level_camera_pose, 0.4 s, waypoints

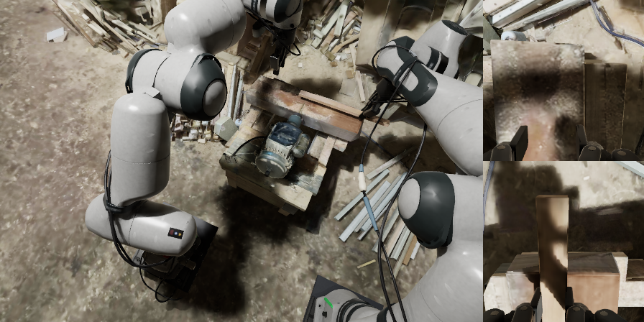R 446 813 461, -20 97 -13, -46 -21 -86, 24. L 144 789 640, 1 98 -21, 48 18 86, 49. Camera 1093, 0 95 32, 100 0 0
R612703365480597487454479414024 L536697410501598479548518586049

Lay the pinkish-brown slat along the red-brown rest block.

R613708366480597489453481414000 L537696410500598478548519586049
